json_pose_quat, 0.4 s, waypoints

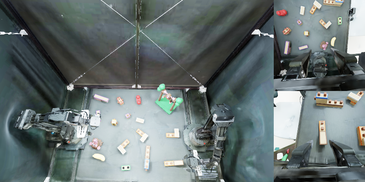R -188 -328 78, -6 69 -72, 100 6 -2, 52. L -5 258 315, 0 -33 -94, -100 0 0, 62. Camera -223 8 1241, 45 -1 -89, 1 -100 2
{"right": {"position": [-0.188, -0.328, 0.078], "rotation": [0.280, -0.639, -0.671, -0.251], "gripper": 0.052}, "left": {"position": [-0.005, 0.258, 0.315], "rotation": [0.121, 0.697, -0.697, 0.118], "gripper": 0.062}}

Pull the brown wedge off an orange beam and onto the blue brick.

{"right": {"position": [-0.183, -0.326, 0.072], "rotation": [0.283, -0.633, -0.673, -0.258]}, "left": {"rotation": [0.120, 0.697, -0.697, 0.117]}}
